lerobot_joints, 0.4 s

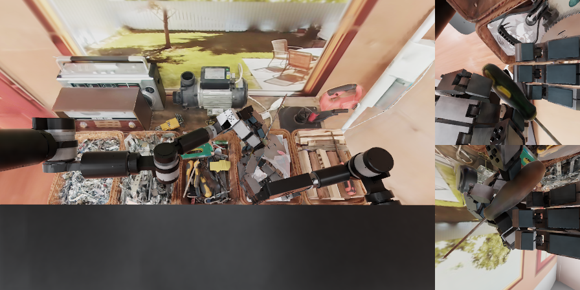R joints 80 -72 -79 -100 -79 -93 2, 300 -117 257, 96 28 -5, 19 -77 -61, 13, tips -113 -65 131, -105 -106 126, -63 -101 117, -42 -121 111. L joints -119 -75 -13 80 -143 33 -143, 332 -146 284, -80 -54 -28, 51 -35 -78, 10, tips -113 71 126, -103 105 123, -63 101 116, -41 120 109. Torso joints 109. Base. Head 0 63. Camera 42 0 864, 45 -1 -89, 0 -100 1
{"right_j1.pos": 80.3, "right_j2.pos": -71.9, "right_j3.pos": -78.5, "right_j4.pos": -100.4, "right_j5.pos": -79.1, "right_j6.pos": -93.5, "right_j7.pos": 1.8, "right_grip.pos": 11, "right_thumb_x.pos": -112.8, "right_thumb_y.pos": -65.3, "right_thumb_z.pos": 130.7, "right_index_x.pos": -104.9, "right_index_y.pos": -105.9, "right_index_z.pos": 125.7, "right_middle_x.pos": -63.3, "right_middle_y.pos": -100.9, "right_middle_z.pos": 117.0, "right_ring_x.pos": -42.4, "right_ring_y.pos": -120.9, "right_ring_z.pos": 111.5, "left_j1.pos": -119.5, "left_j2.pos": -75.3, "left_j3.pos": -13.0, "left_j4.pos": 79.6, "left_j5.pos": -142.8, "left_j6.pos": 32.8, "left_j7.pos": -143.1, "left_grip.pos": 9, "left_thumb_x.pos": -113.0, "left_thumb_y.pos": 71.0, "left_thumb_z.pos": 126.3, "left_index_x.pos": -103.1, "left_index_y.pos": 104.7, "left_index_z.pos": 123.3, "left_middle_x.pos": -62.7, "left_middle_y.pos": 101.0, "left_middle_z.pos": 115.8, "left_ring_x.pos": -41.2, "left_ring_y.pos": 120.0, "left_ring_z.pos": 109.3, "t1.pos": 109.0, "forward.pos": 0.0, "left.pos": 0.0, "turn_left.pos": 0.0, "pan.pos": 0.0, "tilt.pos": 63.0}

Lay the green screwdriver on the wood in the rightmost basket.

{"right_j1.pos": 80.3, "right_j2.pos": -71.9, "right_j3.pos": -78.5, "right_j4.pos": -100.4, "right_j5.pos": -79.1, "right_j6.pos": -93.6, "right_j7.pos": 2.2, "right_grip.pos": 10, "right_thumb_x.pos": -112.9, "right_thumb_y.pos": -65.2, "right_thumb_z.pos": 130.7, "right_index_x.pos": -105.0, "right_index_y.pos": -106.0, "right_index_z.pos": 125.7, "right_middle_x.pos": -63.8, "right_middle_y.pos": -101.6, "right_middle_z.pos": 117.4, "right_ring_x.pos": -42.2, "right_ring_y.pos": -120.6, "right_ring_z.pos": 111.3, "left_j1.pos": -121.1, "left_j2.pos": -74.3, "left_j3.pos": -12.4, "left_j4.pos": 81.2, "left_j5.pos": -145.8, "left_j6.pos": 33.5, "left_j7.pos": -142.0, "left_grip.pos": 39, "left_thumb_x.pos": -112.9, "left_thumb_y.pos": 64.3, "left_thumb_z.pos": 131.7, "left_index_x.pos": -109.9, "left_index_y.pos": 115.0, "left_index_z.pos": 136.0, "left_middle_x.pos": -87.6, "left_middle_y.pos": 135.8, "left_middle_z.pos": 132.5, "left_ring_x.pos": -64.4, "left_ring_y.pos": 154.8, "left_ring_z.pos": 125.2, "t1.pos": 109.0, "forward.pos": 0.0, "left.pos": 0.0, "turn_left.pos": 0.0, "pan.pos": 0.0, "tilt.pos": 63.0}
